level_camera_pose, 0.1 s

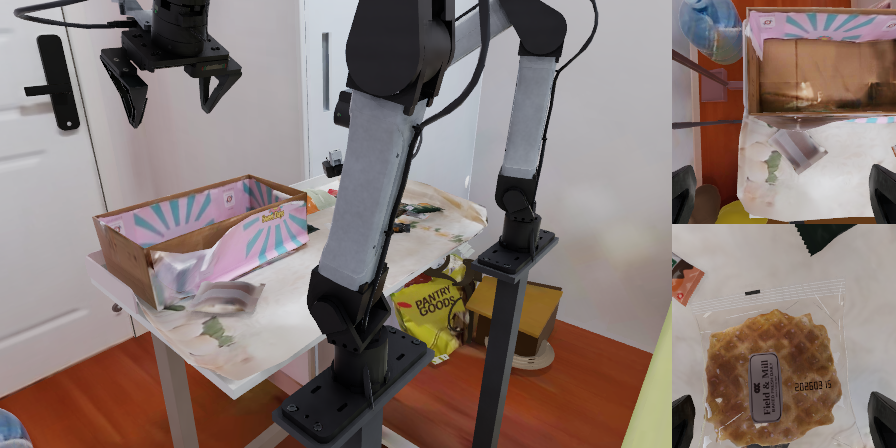R 55 346 874, -24 97 -7, -27 0 96, 98. L -208 102 597, -32 89 33, 68 -3 73, 98. Camera 401, 0 40 92, 100 1 0
R514586468476597493473500596098 L448525399468589533568497573098

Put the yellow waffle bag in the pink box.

R514590468477597492474501596098
